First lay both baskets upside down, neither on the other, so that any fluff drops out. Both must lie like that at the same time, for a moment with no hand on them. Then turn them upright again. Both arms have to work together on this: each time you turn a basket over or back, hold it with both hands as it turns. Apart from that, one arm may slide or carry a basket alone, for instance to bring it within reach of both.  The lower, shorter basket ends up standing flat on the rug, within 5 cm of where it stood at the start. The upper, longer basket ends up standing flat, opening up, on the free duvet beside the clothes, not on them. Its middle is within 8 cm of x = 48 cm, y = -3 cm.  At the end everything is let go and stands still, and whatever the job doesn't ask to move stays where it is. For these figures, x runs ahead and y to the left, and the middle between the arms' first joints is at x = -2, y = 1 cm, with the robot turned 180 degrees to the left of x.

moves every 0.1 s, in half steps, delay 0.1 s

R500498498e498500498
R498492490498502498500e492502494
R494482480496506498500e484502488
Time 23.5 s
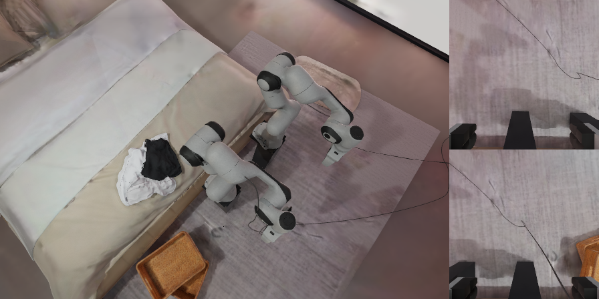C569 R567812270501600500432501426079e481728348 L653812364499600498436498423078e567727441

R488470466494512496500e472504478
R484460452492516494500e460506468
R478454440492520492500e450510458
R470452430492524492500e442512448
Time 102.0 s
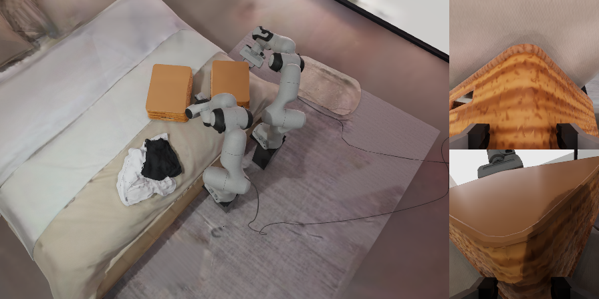C569 R485867486550559564561529426044e514753391 L546865564442551436577507436056e597779497

R566478558508506490500 L438508454484482502500
R566478558506506490500 L438508452484482502500
R566478558506506490500 L438508452484482502500
R566478558506506490500 L438508452484482502500
R546478530506506490500 L458508480484482502500
R526478504506506490500 L476508508484482502500
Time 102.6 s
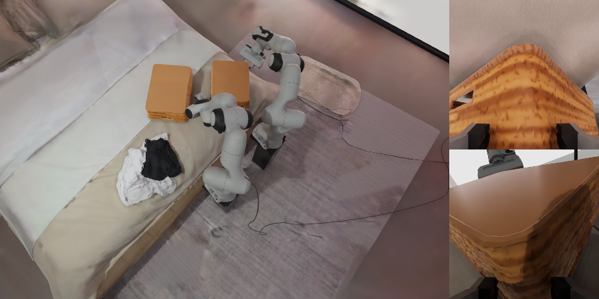C569 R485867486550558564561529426044e514753391 L546865564442550436577507436056e597780497

R514474488506504492514 L486506522486482500514
R498472472506502494500 L498504534488486498500
R486458460504502496517 L508490542492490496505
R482448448504500498509 L518476546494492496500
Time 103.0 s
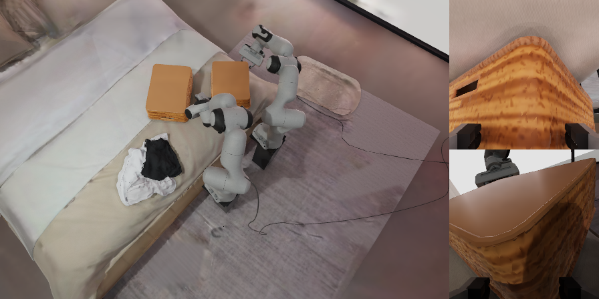C569 R486866485553556564561528426059e513752390 L545864567444546431579507439069e595788499

R484428444502502498506 L522456542496494494500
R492414442 L520446538496494494500
R500430454 L510464524498494494500e464606500
R508450464 L502486512498496494500
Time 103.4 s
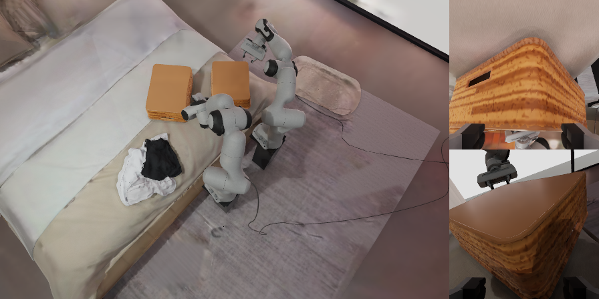C569 R481858480553555565561529426065e512747386 L549855574444545430580507441064e593799500

R512474474e488468466 L498508502496496494500
R514490480 L496516496494496494500
R512494484 L496516494494496494500
R510494486 L496510492494496494500
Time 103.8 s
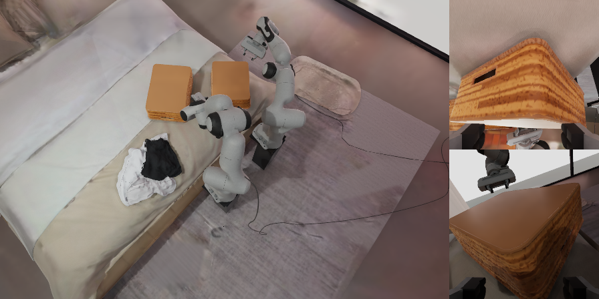C569 R482854477554553565561529426065e510743382 L549854575445546430580507441064e591805500

R506494490 L498504498496498496500
R502492494 L500498504
R500494498 L506490510
R498496498 L508486512
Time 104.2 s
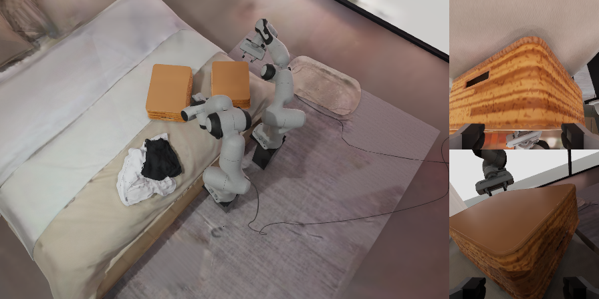C569 R483854476554554564560529425065e510741380 L548857573447545428581503442064e589809500

R496500500 L506486508
R496502500 L502492504
R498504502
R500504502
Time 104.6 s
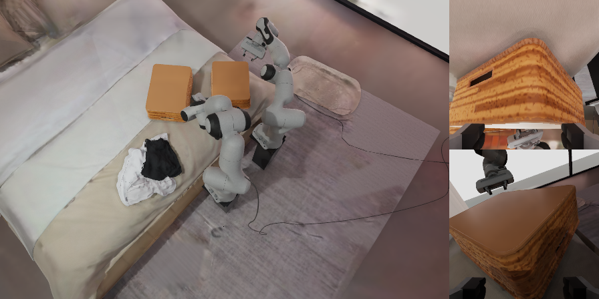C569 R483853476554554565560529426065e509741380 L549855575446547430581504441064e589810500

R500504502
R500504502
hold
hold
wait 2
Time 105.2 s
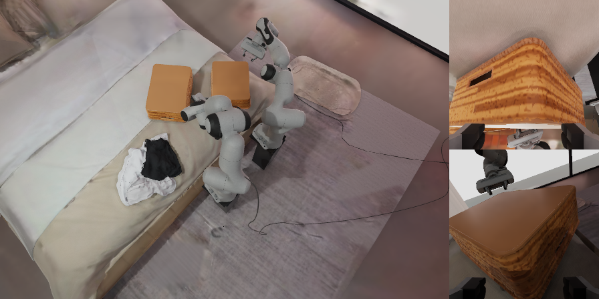C569 R483853476554554565561528426065e509741380 L549855574446546429581504441064e589810500

hold
hold
L500496504
L500496504
L500496504
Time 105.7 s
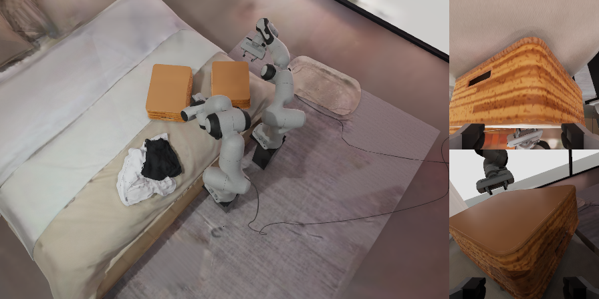C569 R483854476554554564561528426065e509741380 L549855574446545429581504441064e589810500

L500498504
R500498504
R500498504
R500498504
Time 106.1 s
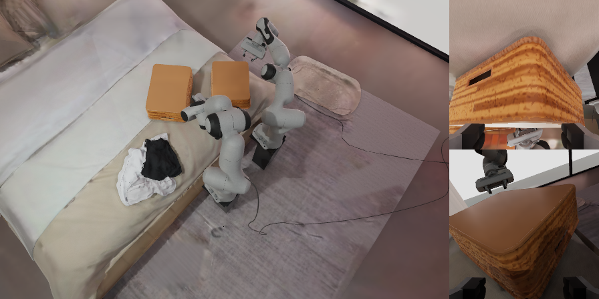C569 R483854476554554564560528425065e509741380 L549855574446546429581504441064e589809500

hold
hold
hold
hold
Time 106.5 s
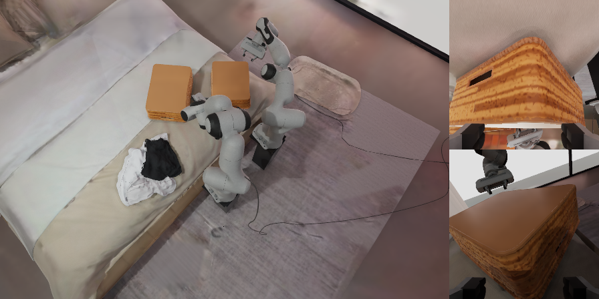C569 R483854476554554564560528425065e509741380 L549855574446546429581504441064e590809500

hold
L500508500500500500500e502494500
L498526498502500498500e512478502
L496550494502500496500e522458502
L500568484502500496500e530442502
L506572474502500496500e534432500
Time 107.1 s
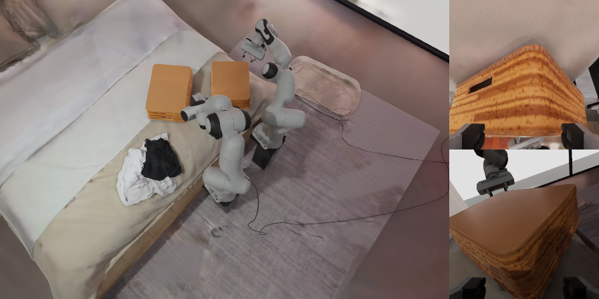C569 R483854476554554564560528425065e509741380 L548860575447548430580503441064e591807500

L510558472e532434500
L512528478e526446498
L510506486
L506494494
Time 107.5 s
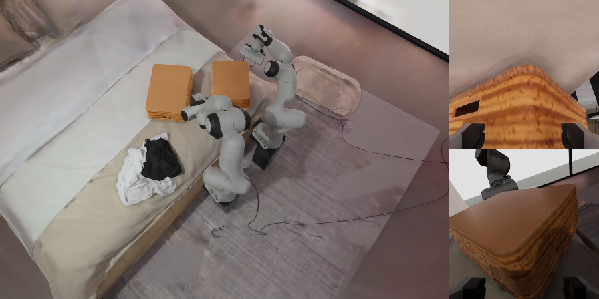C569 R483854476554554564560528425065e509741380 L549869572449550430581501441064e594802500

L502492498
L500494500
hold
hold
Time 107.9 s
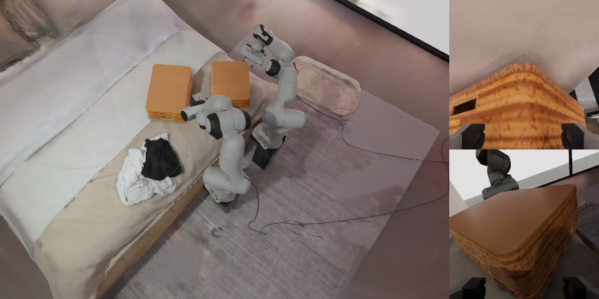C569 R483854476554554564560528425065e509741380 L549868571448550430581502441064e595799500

hold
hold
L496500502
L496500502
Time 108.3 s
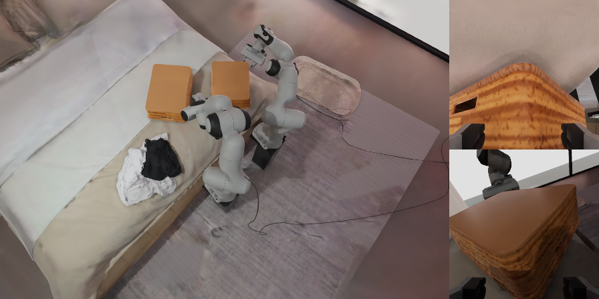C569 R483854476554554564560528425065e509741380 L550868571447549431580503440064e595799500

hold
hold
hold
hold
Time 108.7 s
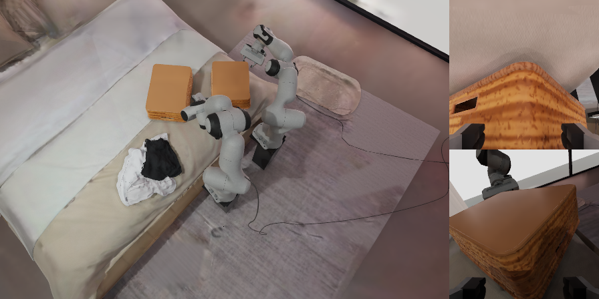C569 R483854476554554564560528425065e510741380 L549868571447549431581503441064e595799500

hold
R502510506 L502500504502500498500
R502520514498498500500
R506542530496498500500
R510560544494500500500 L500500500500500498500
R516562552494500500500 L494502494
R518556552 L490502488
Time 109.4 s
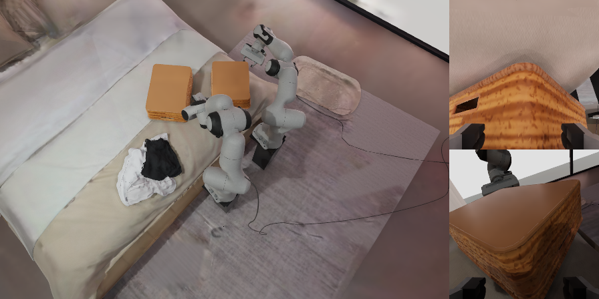C569 R484858479554555564561527425065e511744384 L549868571447550431580503441064e595798500

R518540548 L484502480
R516524542 L482500470
R516512536 L480496466
R514506532 L482494462
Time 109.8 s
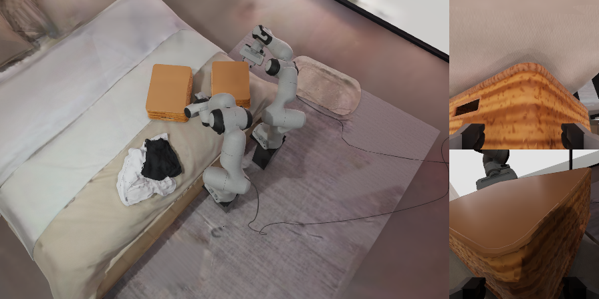C569 R487863485554556562560526424065e513750389 L547869570448551432580502441064e595796500

R516504530 L484492462
R516506528 L486492460
R516508528 L486492460
R520508530 L484492458
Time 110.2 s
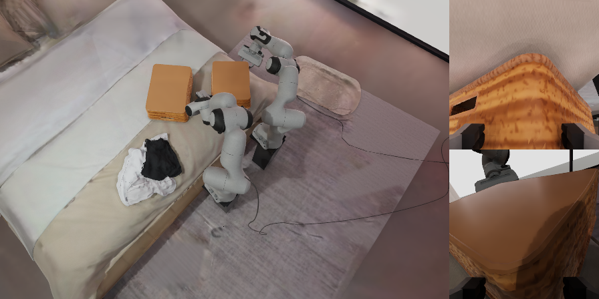C569 R488863488555556562560526424065e514752390 L545869568449552432581502441064e595791500

R520508524 L484494462494500502500
R522508526 L478494462494500502500
R524508528 L474494460494498504500
R528508534 L470496456492498504500
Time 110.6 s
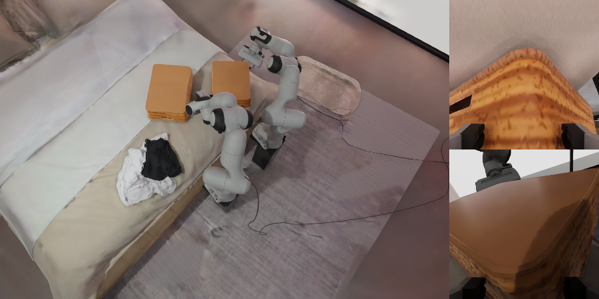C569 R489863489555556562560525424065e514753390 L545868567449553433580502440065e596787499

R530506538 L468496452492498504500
R532506542498498502495 L464496448492498504495
R534506546500498502495 L462496446490496506495
R536506544500498502495 L460496446488496506495
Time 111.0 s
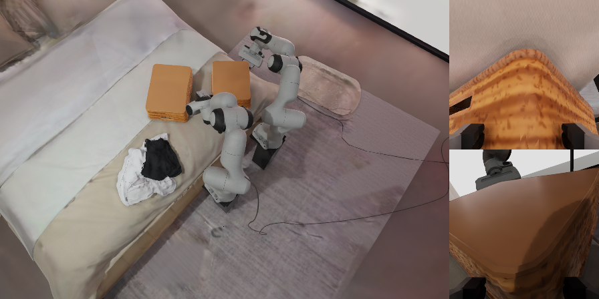C569 R489864489554556562561525425064e514753391 L545868567448555434579502439065e597785498

R536506544500500502508 L460496444488494506508
R538506542 L458496444486494506500
R538506542 L458496444486494506500
R538504542 L458496444486494506500
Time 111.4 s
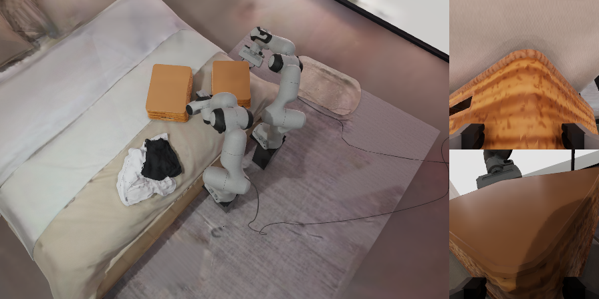C569 R488864489554557562561525425064e514753391 L546868567448556435579503439065e597784498

R538504542 L458496444486494508500
R538504542 L458496444486494508500
R538504542 L458496444486494508500
R538488542 L458478444486494508500
R538470544 L458462444486494508500
R540434544504500504500 L456426442488494512500
R542400542508502508500 L456392440492492516500
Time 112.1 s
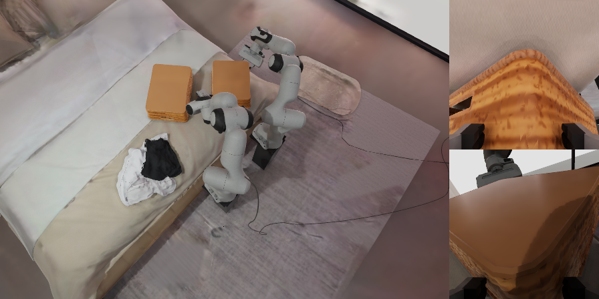C569 R488864490553558562561526425063e514752390 L546867567447556436579503438065e598782498

R546362538516502514500 L456362436498492524500
R552336534524504518500 L456346430502490532500
R556362528520504510500 L456382426498490526500
R560372518526506512500 L456398418500488532500
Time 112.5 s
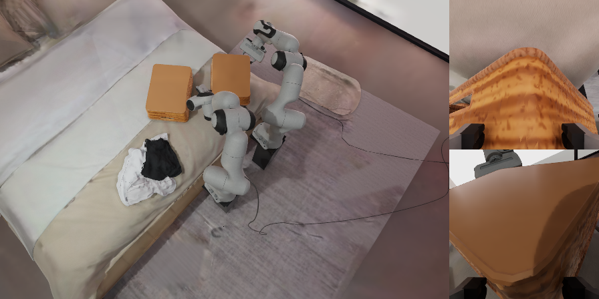C569 R487852493546560565558535426063e516747386 L546851569442556440577513437065e600773494

R558382512530508518500 L452412414502486538500
R556384512536508524500 L448418414506484546500
R558382512540510526500 L448416414508484548500
R562386512544512526500 L450418414510482548500
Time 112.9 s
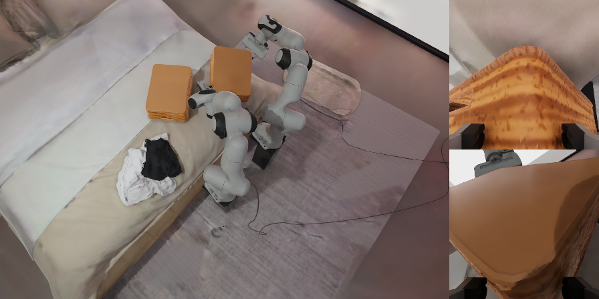C569 R487841492540558571552549430063e516740378 L547839567434551445574529439065e604764490

R562390512544514524500 L450418416510480548500
R562394512546514524500 L448424416510478548500
R562398514546516524500 L446428416510478550500
R562404514546518526500 L446434416508474550500
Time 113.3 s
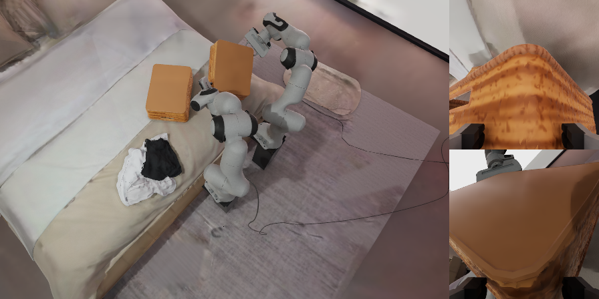C569 R488831491534551579542567439063e516735372 L548829566426543449567551445065e609760486

R562406514544520526500 L448436416508474550500
R562412514544522526500 L450440416506470550500
R564414514546524524500 L450440416506468550500
R566420514546526524500 L452444418506466550500
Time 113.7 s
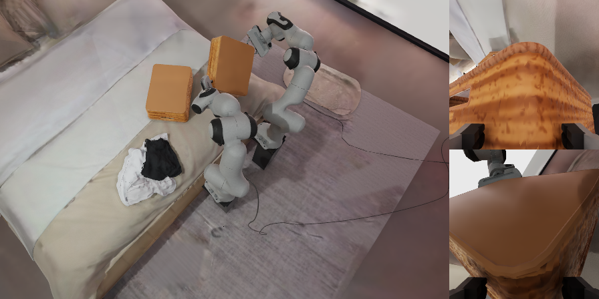C569 R487824491531542585528582450063e514732368 L547822565420533450556569454064e613758484

R568424516548528524500 L450450422508464550500
R568430518546530524500 L450458426508462552500
R570434518546532526500 L450464430508460552500
R570438520546532526500 L450468434508460552500
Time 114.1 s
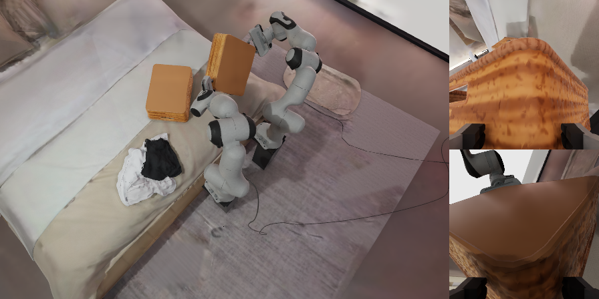C569 R486821489533532589512592462063e513731366 L548817562418523447545582466064e616760484

R572440520546534526500 L450470440508458552500
R572446522544534526500 L450474442510458550500
R570450524544536526500 L452476446510456550500
R570458524542536526500e490504508 L454482448512456548500
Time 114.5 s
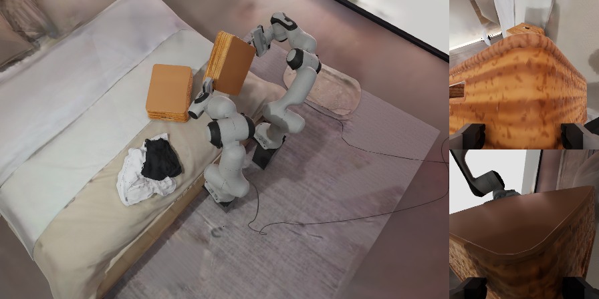C569 R486819488539523589495597477063e512731365 L548816561420513441530593479063e617765486

R568464526540538526500e492508514 L454488450514454546500
R568468528538538526500 L454492452516454546500
R570470528538540526500 L454494456518456544508
R572472530536542528500 L454496460518456542500
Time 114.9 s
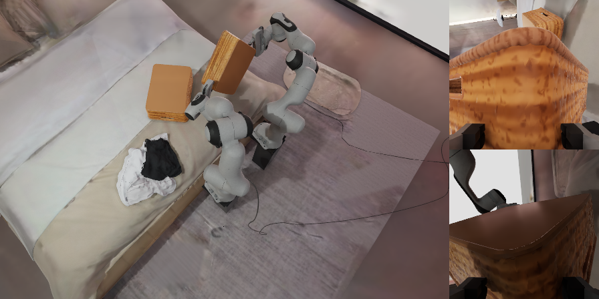C569 R486818487546517587479597493063e510732367 L548815559427505432514599492063e617772490

R572472532534542530500 L458498460520456540500
R570470536534542530500 L460500462522456540500
R568466538534540532500 L460500462522456540500
R566466540532540532500 L462500462524456538500
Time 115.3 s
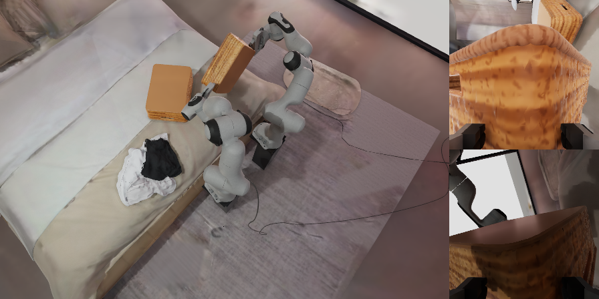C569 R486820486555515582464593507063e509734370 L547816559434504425498600507063e614780493

R564464540532540534500 L462500464524456538500
R564466538530542534500 L462502466526458536500
R564466538530542534500 L460502468526458536500
R564470536530540536500 L460506470526460534500
